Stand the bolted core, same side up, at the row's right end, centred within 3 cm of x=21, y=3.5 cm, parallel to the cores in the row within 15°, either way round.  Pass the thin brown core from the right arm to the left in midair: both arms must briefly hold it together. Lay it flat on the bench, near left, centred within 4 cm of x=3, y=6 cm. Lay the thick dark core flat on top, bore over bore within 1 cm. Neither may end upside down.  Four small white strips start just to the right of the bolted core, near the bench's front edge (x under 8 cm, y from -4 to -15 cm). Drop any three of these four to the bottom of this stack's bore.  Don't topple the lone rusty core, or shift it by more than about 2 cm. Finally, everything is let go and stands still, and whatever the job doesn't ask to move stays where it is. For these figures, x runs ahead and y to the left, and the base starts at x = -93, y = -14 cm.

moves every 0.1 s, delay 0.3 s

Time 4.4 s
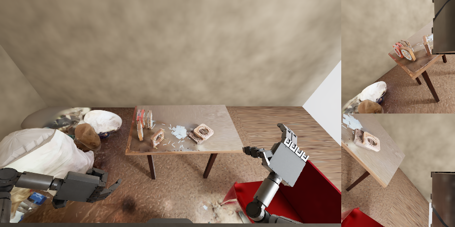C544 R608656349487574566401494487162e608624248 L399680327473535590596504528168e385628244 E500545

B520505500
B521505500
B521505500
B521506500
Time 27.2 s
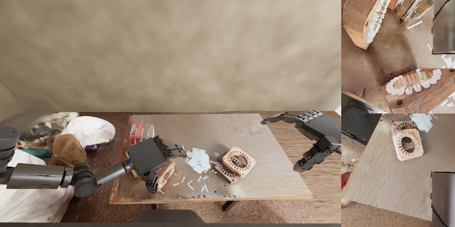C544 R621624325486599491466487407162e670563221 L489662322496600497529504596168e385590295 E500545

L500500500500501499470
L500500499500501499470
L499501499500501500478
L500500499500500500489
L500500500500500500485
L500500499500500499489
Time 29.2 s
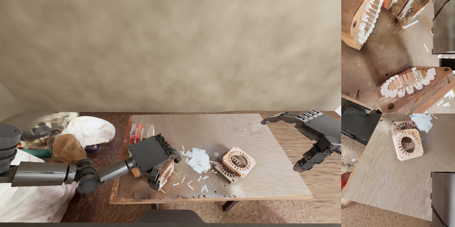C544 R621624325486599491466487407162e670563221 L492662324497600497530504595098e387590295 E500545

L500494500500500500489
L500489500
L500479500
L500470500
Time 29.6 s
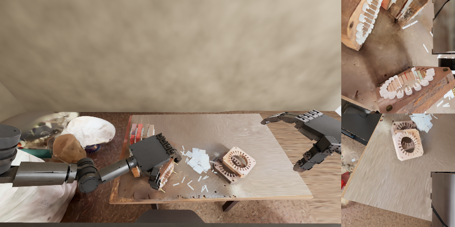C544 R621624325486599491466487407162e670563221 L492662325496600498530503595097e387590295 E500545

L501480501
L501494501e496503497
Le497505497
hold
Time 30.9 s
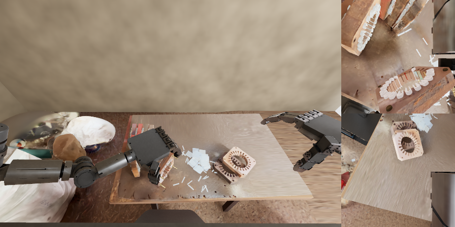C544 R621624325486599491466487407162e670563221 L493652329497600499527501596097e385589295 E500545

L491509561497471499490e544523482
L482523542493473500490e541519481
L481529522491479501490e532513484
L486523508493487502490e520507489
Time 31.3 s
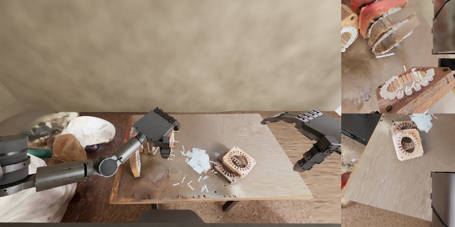C544 R621624325486599491466487407162e670563221 L496648357500600506493494600097e399598290 E500545

L496509501497495500490e508503495
hold
hold
hold
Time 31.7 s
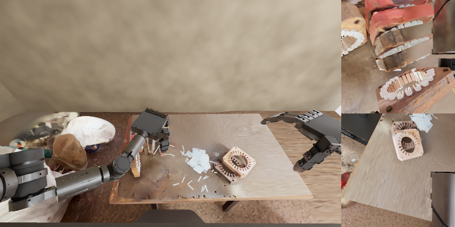C544 R621624325486599491466487407162e670563221 L489657366497600496467503594097e411603284 E500545

hold
L496503504
L492505509
L492505509
L492505509
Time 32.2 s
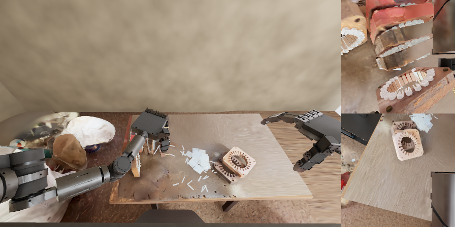C544 R621624325486599491466487407162e670563221 L490658366498600496467503594097e411603284 E500545

L493505509
L492505508
L496505504
L499505501
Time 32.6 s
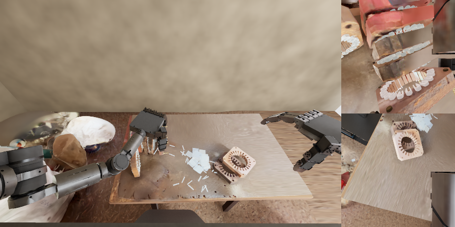C544 R621624325486599491466487407162e670563221 L486660370498600496467504594097e410602285 E500545

L500505501
L500505500
L500503497500501501506
L500502495
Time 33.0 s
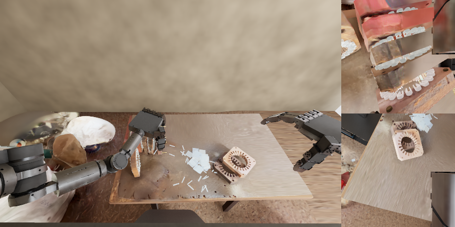C544 R621624325486599491466487407162e670563221 L485662372498600496466503594097e411601286 E500545

L500501494500500500514
L499501494
L500501494500500500496
L500501494499500500493
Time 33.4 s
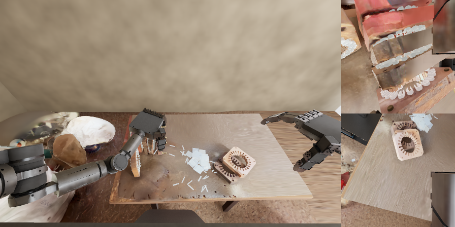C544 R621624325486599491466487407162e670563221 L486662370498600496467503595102e410601286 E500545

L500502494499500500504
L499502494500500500505
L499501496500500500520
L499501499500500500517
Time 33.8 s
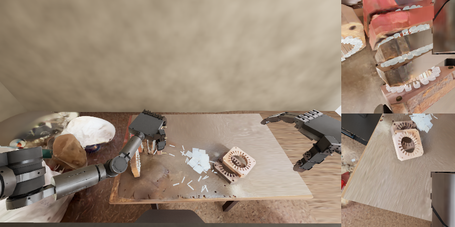C544 R621624325486599491466487407162e670563221 L485662368498600496467503594109e409603285 E500545

L500501500500500500506
hold
hold
hold
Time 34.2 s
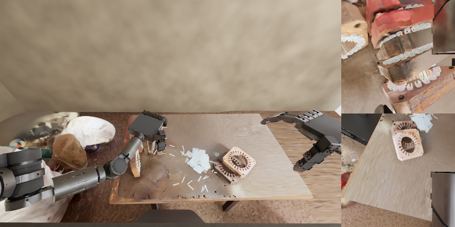C544 R621624325486599491466487407162e670563221 L486662367499600496467503594128e408603284 E500545

L500501500500500500518
L500501500500500500518
L500501500500500500506
hold
hold
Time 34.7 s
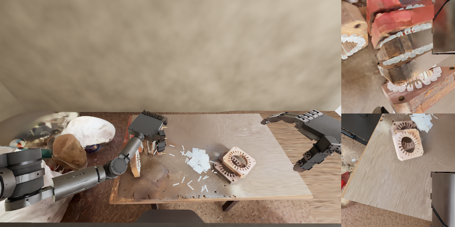C544 R621624325486599491466487407162e670563221 L485662367499600496467503594143e408603284 E500545

hold
L500485500
L500470500
L501459500
L501455500
L501473500
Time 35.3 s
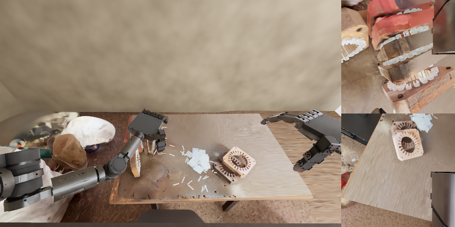C544 R621624325486599491466487407162e670563221 L485658367497600496467503594146e407604285 E500545

L501493500
hold
hold
hold
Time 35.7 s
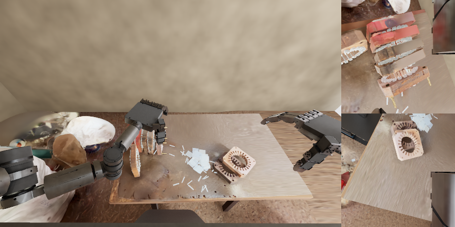C544 R621624325486599491466487407162e670563221 L486644367499600496467503594146e404603286 E500545

L500501496e498502499
L499503487501499500500e495507495
L497505474502499499500e490512489
L495506460502498498500e484516484
L492505449502497497500e482518480
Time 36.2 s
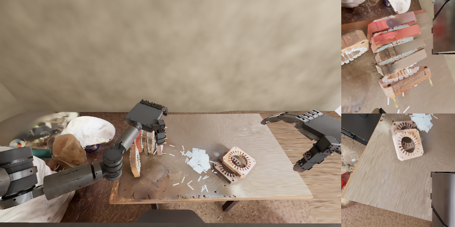C544 R621624325486599491466487407162e670563221 L485644366499600496467503594146e403604285 E500545

L490503441501497495500e480519477
L486500436499496493500e479518475
L482498436496495492500e479516474
L480497440495495492500e481513475
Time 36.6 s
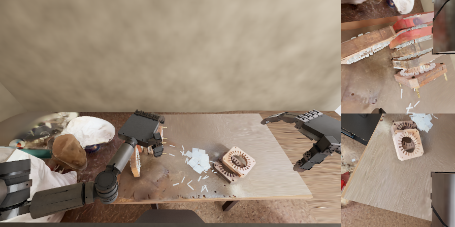C544 R621624325486599491466487407162e670563221 L482645348503600500463501593146e396610278 E500545

L480496449495496493500e484510478
L483496461495496495500e487507483
L489498477496497497500e493504490
L497500490e497502496
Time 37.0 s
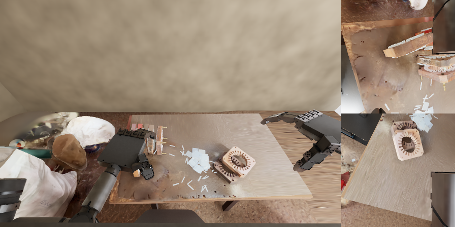C544 R621624325486599491466487407162e670563221 L473644323514599496456510589146e388616269 E500545

hold
hold
hold
hold
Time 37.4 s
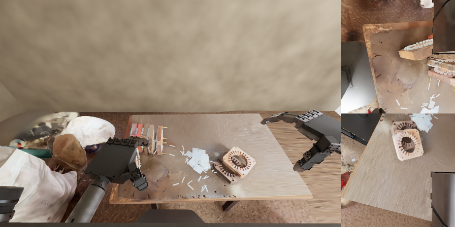C544 R621624325486599491466487407162e670563221 L469643315518598492454516587146e385618265 E500545

R498500499e500500501
R493501498500498502500e500502501
R486502497501497504500e500506503
R479501497502496504500e499509503
R472500495502495506500e499512504
R467499494503494508500e498514505
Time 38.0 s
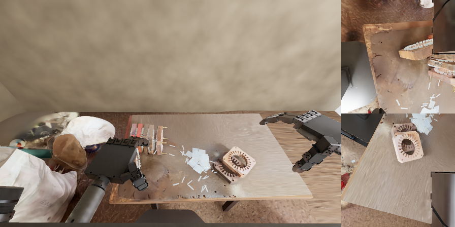C544 R619624324485598491468487406162e670564221 L469643315518598492454516587146e385618265 E500545

R464494495505494510500e498516506
R462491496506495511500e497518506
R461487498507496512500e496521507
R462483500508497513500e495522508
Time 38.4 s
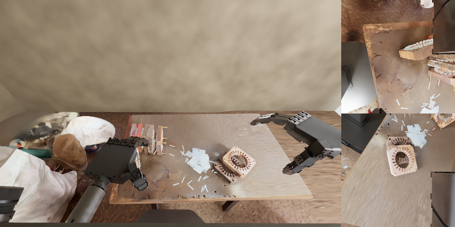C544 R607623323476597494476489404162e669569223 L469643315518598492454516587146e385618265 E500545

R465479503509499514500e494523509
R469477507510502515500e492524510
R475476511510505515500e491525511
R482476514508508514500e489525511
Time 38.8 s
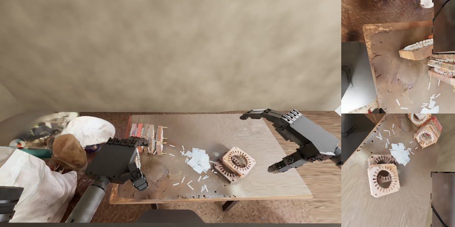C544 R591617323459591504483497402162e667577226 L469643315518598492454516587146e385618265 E500545

R489479517507511514500e488525511
R496484521505514514500e486525512
R503491523503516512500e485525512
R508500524500518510500e484524512
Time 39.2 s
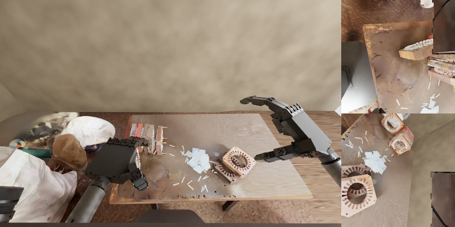C544 R582606329443579522472507404162e664587231 L469643315518598492454516587146e385618265 E500545

R512509523497519508500e482523512
R514519521493520506500e481522512
R515529518490520504500e480521512
R513538512488519502500e480519512
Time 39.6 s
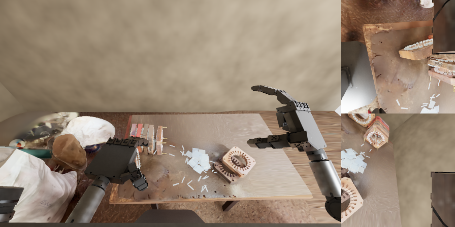C544 R585604339440569541448505415162e657597236 L469643315518598492454516587146e385618265 E500545

R512544507486518499500e480518511
R510549501484516498500e480516510
R507551495482514497500e480515509
R504551490481512495500e480513509
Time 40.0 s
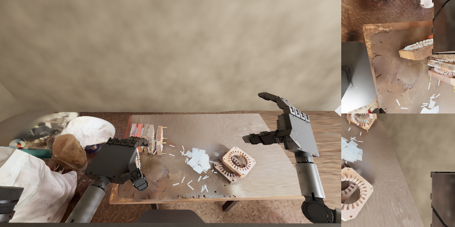C544 R592617345451574547424491435162e649606241 L469643315518598492454516587146e385618265 E500545

R502548486482510494500e481512508
R500544482483508493500e482510507
R499540480484506493500e484508507
R498534480485505494500e486507506
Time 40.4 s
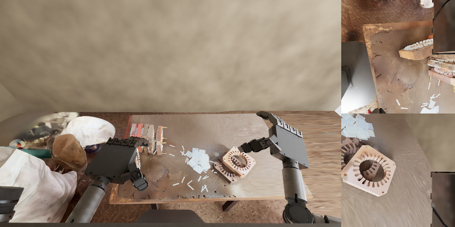C544 R596639343466588534412482456162e641612245 L469643315518598492454516587146e385618265 E500545

R498527482487504494500e488506505
R498521484490502495500e490505503
R498514488493501497500e494503502
R499508493496501498500e496502502
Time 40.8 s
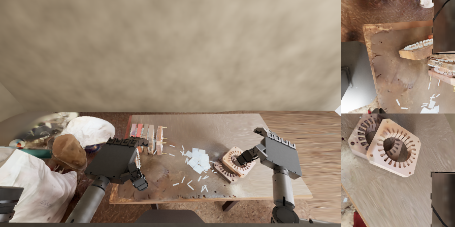C544 R596655334477596514407483469162e635615247 L469643315518598492454516587146e385618265 E500545

R499503498e498501501
hold
hold
hold
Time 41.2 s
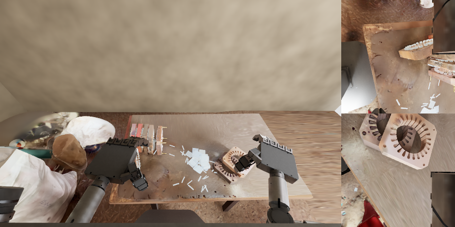C544 R596660330482598506405484472162e632616248 L469643315518598492454516587146e385618265 E500545

hold
R498511500e499501501
R498533499e495502504
R501546498e492502507
R503536499e493502506
R503515500e496501503
